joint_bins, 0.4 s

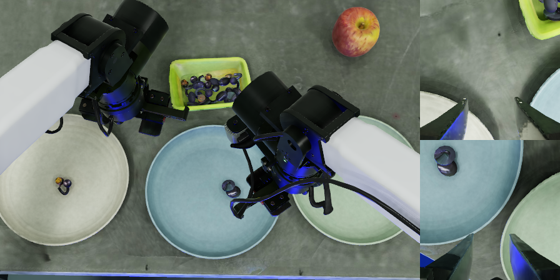R joints 42 99 75 -65 0 5, 239 -97 80, -1 -1 -100, 59 -81 0, 28. L joints -29 110 86 -60 0 -16, 336 116 69, 6 -6 -100, -22 -97 4, 36. Camera 26 6 866, 34 0 -94, 3 -100 1

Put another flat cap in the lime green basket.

145 170 175 123 128 145 83 157 75 69 117 125 185 105
